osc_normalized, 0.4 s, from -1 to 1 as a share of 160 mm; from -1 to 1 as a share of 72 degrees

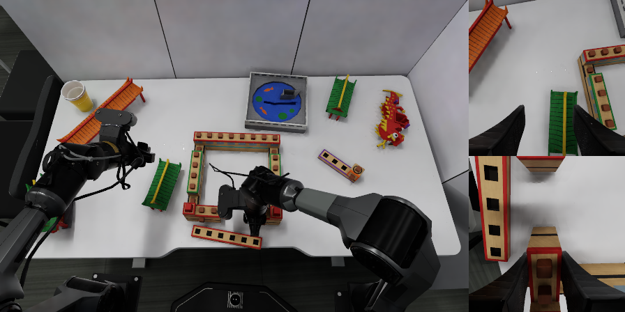R 204 -38 60, -1 1 -100, 100 -4 -1, 31. L 321 248 202, 52 -9 -85, -18 -98 0, 51. Camera 2 -5 852, 42 2 -91, 1 -100 -2

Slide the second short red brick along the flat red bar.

[-0.002, 0.001, 0.000, 0.000, -0.005, 0.007, 0.51, 0.000, 0.000, 0.000, 0.000, 0.000, 0.000, -0.04]
